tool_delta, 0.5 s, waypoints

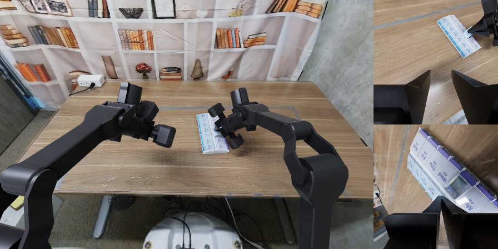R 120 569 521, -41 79 45, 53 61 -59, 0. L -102 467 410, 36 79 50, 89 -12 -45, 33. Camera 632, -1 72 70, 100 1 0

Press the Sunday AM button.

R533533512500500500501 L511560627472483522467
